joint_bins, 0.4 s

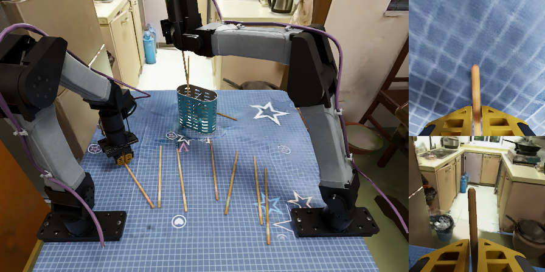R joints 51 120 112 0 43 1, 460 82 357, 99 13 -10, 14 -99 9, 4. L joints -11 91 43 -43 0 -46, 224 265 13, -2 0 -100, 57 -82 -2, 4. Camera -319 21 582, 76 -2 -65, -2 -100 0

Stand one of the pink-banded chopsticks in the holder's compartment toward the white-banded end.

126 126 95 148 124 143 0 128 128 128 128 128 128 0
